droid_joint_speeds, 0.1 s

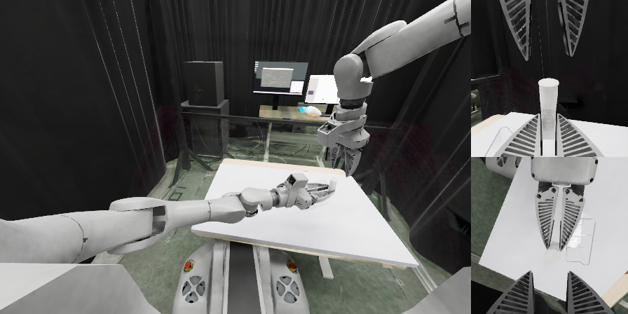R joints 67 -38 -161 -109 31 -18 64, 236 -359 245, 9 -27 -96, 94 33 0, 46. L joints 37 15 85 -74 -45 -14 -10, 242 -346 141, 27 -96 -8, -96 -26 -9, 19. Base. Camera -243 26 570, 87 0 -50, 0 -100 0

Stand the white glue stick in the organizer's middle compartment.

[0.00, 0.00, 0.00, 0.00, 0.00, 0.00, 0.00, 0.61, 0.10, -0.14, -0.01, 0.10, -0.01, -0.05, 0.10, 0.95, 0.000, 0.000, 0.00]
